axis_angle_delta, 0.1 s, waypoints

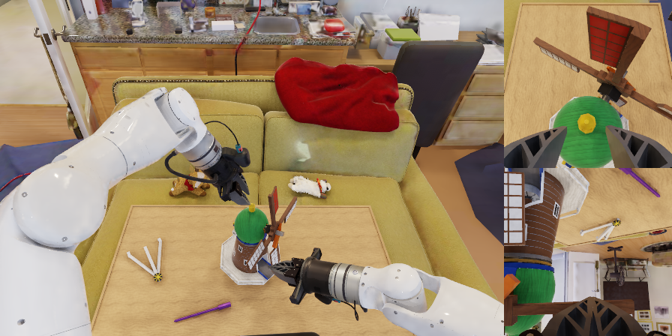R 398 -71 254, 48 77 -43, -85 53 1, 0. L 541 -4 349, -2 -53 -85, -100 3 0, 29. Camera -36 18 979, 73 -5 -68, -5 -100 2

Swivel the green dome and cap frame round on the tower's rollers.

right position: 0.1 -0.1 0.2; rotation: -0.08 -0.99 0.06 0.6
left position: 0.0 0.0 0.0; rotation: 0.45 -0.24 -0.86 0.3; gripper: 2.9
